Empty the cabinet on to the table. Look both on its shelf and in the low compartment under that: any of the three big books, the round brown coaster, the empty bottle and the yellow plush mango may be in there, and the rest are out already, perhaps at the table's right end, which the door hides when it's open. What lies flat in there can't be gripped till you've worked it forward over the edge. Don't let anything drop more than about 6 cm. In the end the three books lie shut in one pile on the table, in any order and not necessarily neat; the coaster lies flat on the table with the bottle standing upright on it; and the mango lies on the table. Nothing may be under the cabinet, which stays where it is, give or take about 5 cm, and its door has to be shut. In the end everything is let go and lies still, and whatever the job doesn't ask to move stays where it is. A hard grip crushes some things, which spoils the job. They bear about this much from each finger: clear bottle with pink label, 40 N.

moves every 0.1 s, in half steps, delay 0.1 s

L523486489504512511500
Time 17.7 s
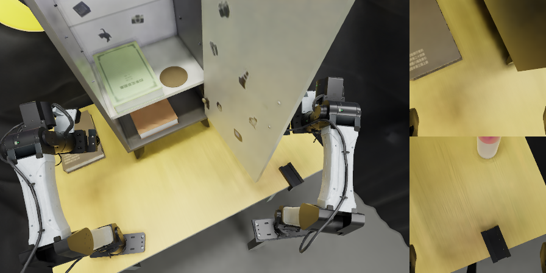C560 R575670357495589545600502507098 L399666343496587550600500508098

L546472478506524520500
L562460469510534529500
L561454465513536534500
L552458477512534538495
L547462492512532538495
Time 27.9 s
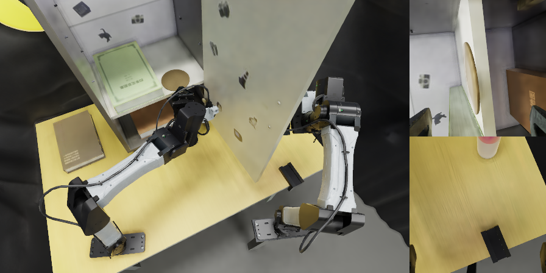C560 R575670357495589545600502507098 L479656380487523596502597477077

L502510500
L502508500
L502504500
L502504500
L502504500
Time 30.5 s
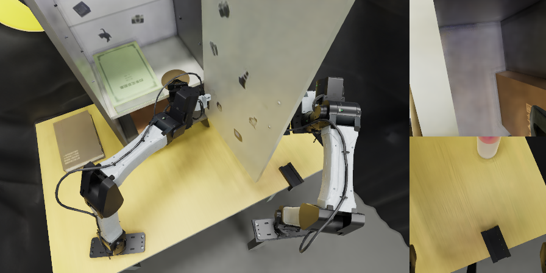C560 R575670357495589545600502507098 L473667397483532593503595468077

L522600483469516520500
L527600473468518522500
L526600467466520521500
L526598467466520521500
L528598459466520523500
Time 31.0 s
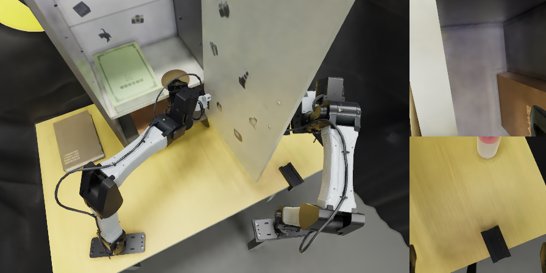C560 R575670357495589545600502507098 L474667397483530594505595470077

L530598458466520523500
L531598456466522525500
L527598461466520525500
L527598461466520525500
L527596461466520525500
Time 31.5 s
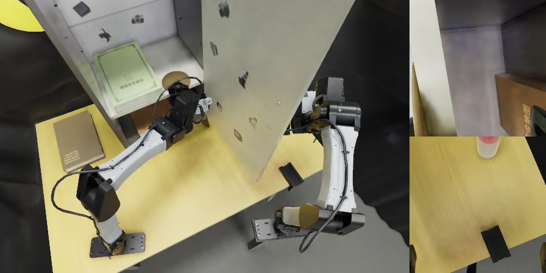C560 R575670357495589545600502507098 L475667394485530594504595470078

L530596458466522525500
L530596458466522525500
L527596463466520525500
L526596467466518525500
L523596470466518525500
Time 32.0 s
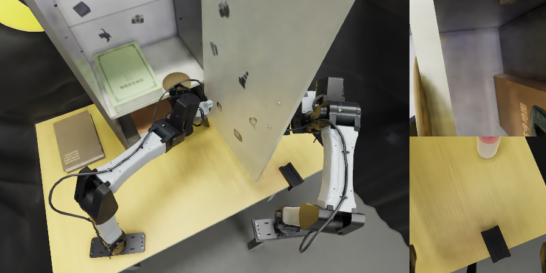C560 R575670357495589545600502507098 L476667392487531594503595470078

L523596472466518525500
L525596473466518525500
L525596471466518525500
L523596472466518525500
L523596472466518525500
L526592469468518523500
L526590465468516523500
L526584465470516522500
L526578465473516520500
L521560472476514517500
L515544479480510514500
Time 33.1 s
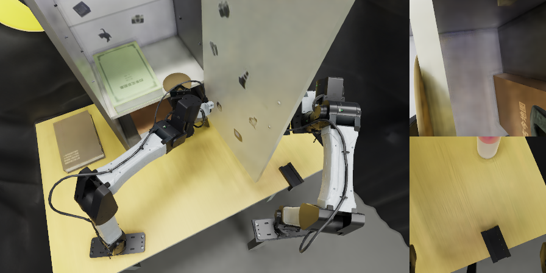C560 R575670357495589545600502507098 L477667391487531594502595469078

L511524486488508509500
L508506492492506506500
L505482497502502502500
L504456501513500499500
L507440497527500498500
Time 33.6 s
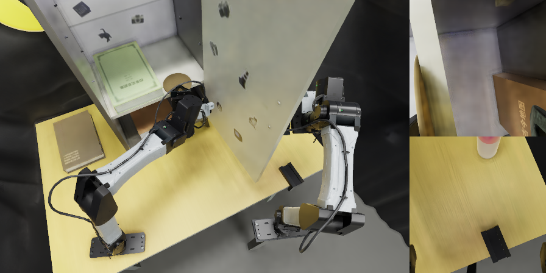C560 R575670357495589545600502507098 L477667390487531594501595469078

L506424493542498497500
L501426486548498497500
L498424481550496497500
L496428483546496498500
L496434481544496498500
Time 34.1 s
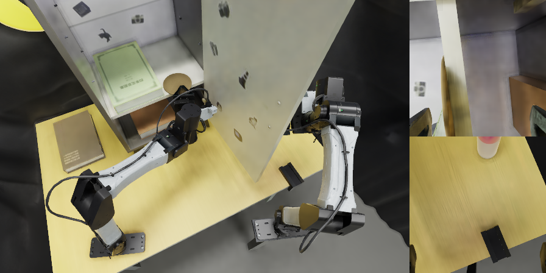C560 R575670357495589545600502507098 L479664388487514598499599485077

L495452487529498498500
L494466490516500500500
L493466494511500498479
L493472496507500497479
L493474496507500497488
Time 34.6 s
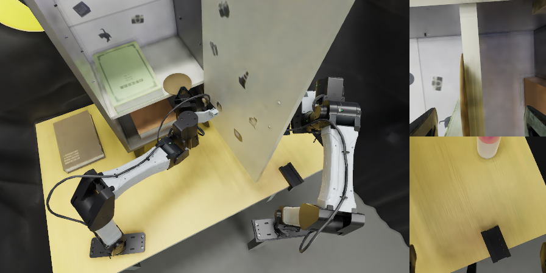C560 R575670357495589545600502507098 L480661387487504599497600496063

L493476496507500497500
L493476494507500497500
L493476496505500497500
L493478496505500497475
L495484497504500499475
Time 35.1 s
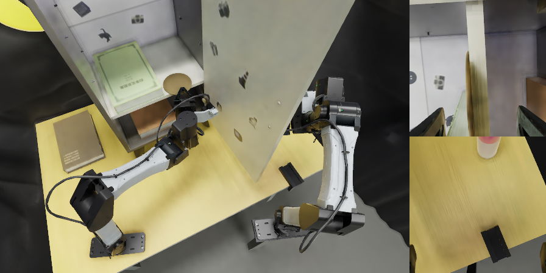C560 R575670357495589545600502507098 L479660386487502599498600497051

L498492500502500500479
L502500502500500500492
L500504510
L500504518
L501504521
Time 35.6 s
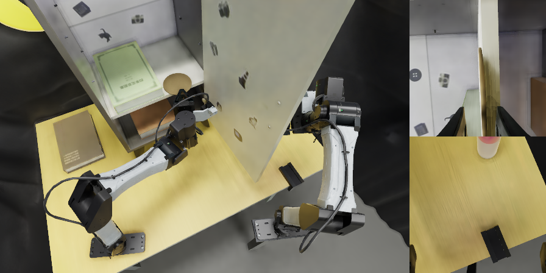C560 R575670357495589545600502507098 L479658386487500599499600499025

L503504523
L503504523
L506508520
L508512518498502502485
L511514517497502503485
L511514517497502503492
